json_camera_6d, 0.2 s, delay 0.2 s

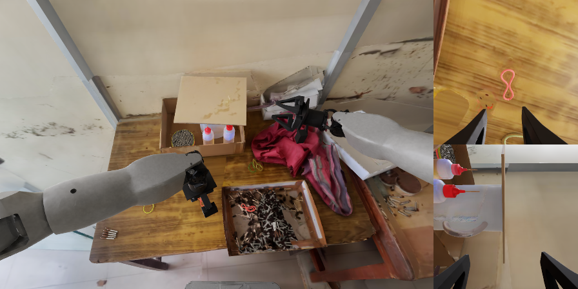R 208 -117 737, -96 -23 18, -2 -56 -83, 69. L -57 175 754, 2 55 84, -90 37 -22, 33. Base. Head 0 57. Camera 783, -2 -55 -83
{"right": {"position": [0.208, -0.117, 0.737], "rotation": [-0.294, 0.796, -0.529, -0.018, -0.558, -0.830], "gripper": 0.069}, "left": {"position": [-0.057, 0.175, 0.754], "rotation": [0.435, 0.748, -0.500, -0.900, 0.375, -0.223], "gripper": 0.033}, "base": [0.000, 0.000, 0.000], "head": [0.000, 0.993]}

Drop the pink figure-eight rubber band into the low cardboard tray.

{"right": {"position": [0.208, -0.116, 0.737], "rotation": [-0.293, 0.796, -0.530, -0.018, -0.559, -0.829], "gripper": 0.070}, "left": {"position": [-0.060, 0.191, 0.774], "rotation": [0.430, 0.750, -0.503, -0.903, 0.370, -0.220], "gripper": 0.033}, "base": [0.000, 0.000, -0.001], "head": [0.000, 0.992]}
